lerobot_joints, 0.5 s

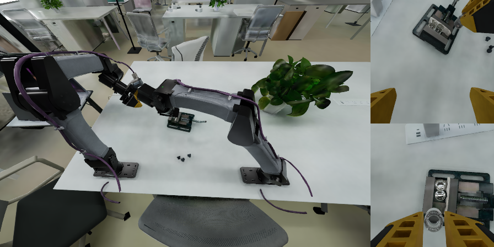R joints 67 138 132 -68 31 70, 285 102 127, 58 2 -82, -10 -99 -9, 19. L joints 5 109 89 -81 43 78, 327 269 152, -7 -69 -72, -91 -24 33, 81. Camera -79 2 554, 55 4 -83, 4 -100 -2
{"right_j1.pos": 66.8, "right_j2.pos": 138.1, "right_j3.pos": 132.3, "right_j4.pos": -67.7, "right_j5.pos": 31.4, "right_j6.pos": 69.7, "right_grip.pos": 21, "left_j1.pos": 5.4, "left_j2.pos": 108.7, "left_j3.pos": 88.7, "left_j4.pos": -81.0, "left_j5.pos": 42.8, "left_j6.pos": 77.7, "left_grip.pos": 87}

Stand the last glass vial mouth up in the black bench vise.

{"right_j1.pos": 66.9, "right_j2.pos": 140.7, "right_j3.pos": 131.9, "right_j4.pos": -72.1, "right_j5.pos": 34.0, "right_j6.pos": 68.3, "right_grip.pos": 16, "left_j1.pos": 6.1, "left_j2.pos": 110.7, "left_j3.pos": 91.6, "left_j4.pos": -85.0, "left_j5.pos": 38.1, "left_j6.pos": 102.3, "left_grip.pos": 94}
